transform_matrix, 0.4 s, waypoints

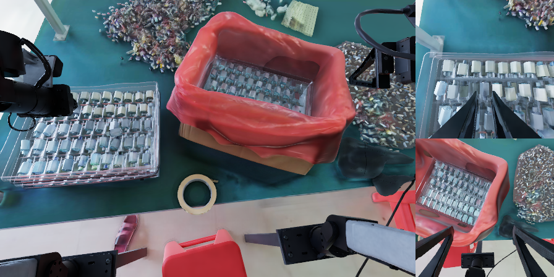R 276 -354 302, 47 -1 -88, -1 -100 0, 98. L 386 314 128, 53 0 -85, 1 -100 0, 25. Camera 50 16 550, 44 -11 -89, -11 -99 6
right matrix: 0.882 -0.011 0.471 0.276 -0.008 -1.000 -0.008 -0.354 0.471 0.003 -0.882 0.302; gripper: 0.098
left matrix: 0.846 0.008 0.533 0.386 0.006 -1.000 0.005 0.314 0.533 -0.001 -0.846 0.128; gripper: 0.025

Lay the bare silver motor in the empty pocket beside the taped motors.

right matrix: 0.882 -0.011 0.471 0.276 -0.008 -1.000 -0.008 -0.354 0.471 0.004 -0.882 0.302
left matrix: 0.815 0.008 0.580 0.392 0.006 -1.000 0.006 0.315 0.580 -0.001 -0.815 0.151
